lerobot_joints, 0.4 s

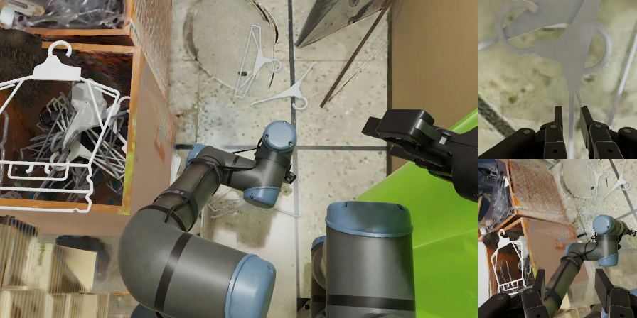R joints -1 -95 10 29 -63 -78, 255 -155 741, 46 48 -75, -22 -75 -62, 50. L joints -107 -107 -124 -40 90 -159, 410 -61 17, -1 -1 -100, 62 78 -1, 19. Camera 74 0 1211, 30 3 -95, 5 -100 -2
{"right_j1.pos": -1.4, "right_j2.pos": -95.3, "right_j3.pos": 10.2, "right_j4.pos": 28.5, "right_j5.pos": -63.1, "right_j6.pos": -77.9, "right_grip.pos": 58, "left_j1.pos": -106.6, "left_j2.pos": -106.6, "left_j3.pos": -124.4, "left_j4.pos": -39.7, "left_j5.pos": 89.5, "left_j6.pos": -158.8, "left_grip.pos": 22}

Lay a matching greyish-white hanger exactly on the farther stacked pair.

{"right_j1.pos": -1.4, "right_j2.pos": -95.3, "right_j3.pos": 10.2, "right_j4.pos": 28.5, "right_j5.pos": -63.1, "right_j6.pos": -77.9, "right_grip.pos": 57, "left_j1.pos": -106.6, "left_j2.pos": -106.6, "left_j3.pos": -124.4, "left_j4.pos": -39.6, "left_j5.pos": 89.5, "left_j6.pos": -158.9, "left_grip.pos": 0}
